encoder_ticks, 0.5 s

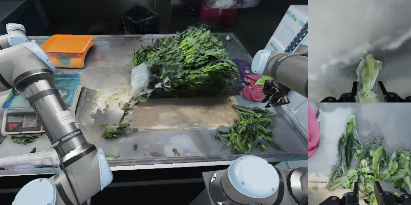R joints -111 -81 -127 -63 90 68, 306 -566 141, 0 1 -100, -100 0 0, 27. L joints -60 -150 -43 -88 109 58, 712 669 20, -33 19 -92, -50 -86 0, 33. Camera -113 5 725, 63 -8 -77, -12 -99 1
782,1131,607,1336,3076,2827,27,1369,336,1560,1046,3292,2712,33

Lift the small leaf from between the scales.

782,1131,606,1337,3076,2827,28,1369,335,1560,1047,3292,2712,41
